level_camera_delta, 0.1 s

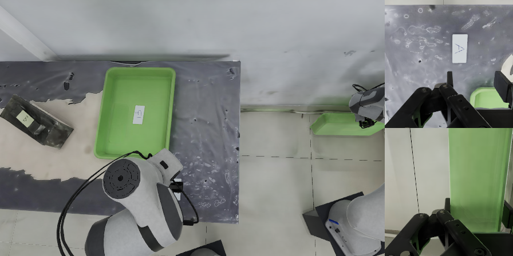R 705 1488 417, 0 99 -13, 6 13 99, 60. L -178 813 41, -1 100 0, -100 -1 5, 55. Camera 999, -11 96 26, 99 12 0

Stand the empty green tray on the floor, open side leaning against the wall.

R500497508509500500499 L500500500500500500499
